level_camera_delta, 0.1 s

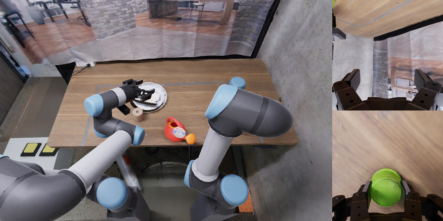R 357 1019 663, 0 100 0, 69 0 73, 39. L -96 700 615, 64 37 67, -72 0 69, 75. Camera 1054, 0 83 56, 100 1 0

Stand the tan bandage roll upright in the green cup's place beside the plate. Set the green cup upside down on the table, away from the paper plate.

R500500500500500500536 L500500500500500500501
